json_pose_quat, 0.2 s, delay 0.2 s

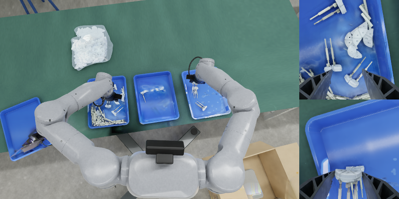R 536 -223 73, 14 -1 -99, -9 -100 0, 38. L 389 282 79, 0 -1 -100, -11 -99 1, 45. Camera -2 44 1268, 33 1 -94, 4 -100 0
{"right": {"position": [0.536, -0.223, 0.073], "rotation": [0.001, 0.997, -0.045, 0.069], "gripper": 0.038}, "left": {"position": [0.389, 0.282, 0.079], "rotation": [0.003, 0.998, -0.056, -0.001], "gripper": 0.045}}

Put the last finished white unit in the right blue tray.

{"right": {"position": [0.542, -0.283, 0.066], "rotation": [0.003, 0.995, -0.068, 0.071], "gripper": 0.034}, "left": {"position": [0.418, 0.227, 0.080], "rotation": [0.003, 0.984, -0.181, 0.002], "gripper": 0.033}}
